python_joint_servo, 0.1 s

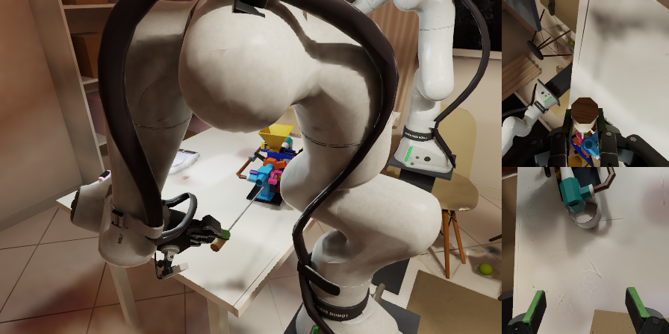R joints 17 10 -12 -119 33 110 -97, 496 -323 206, -27 46 -85, 96 1 -29, 86. L joints -96 -27 120 -142 -13 111 -90, 306 462 103, -41 -72 -56, 70 15 -70, 25. Camera -104 936 642, 49 -73 -48, -83 -55 -1
right.servo_j([0.300, 0.179, -0.218, -2.073, 0.579, 1.916, -1.692])
right.gripper.move(0.086)
left.servo_j([-1.677, -0.466, 2.089, -2.482, -0.221, 1.935, -1.565])
left.gripper.move(0.025)

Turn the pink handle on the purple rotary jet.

left.servo_j([-1.662, -0.469, 2.055, -2.518, -0.210, 2.074, -1.406])
left.gripper.move(0.000)
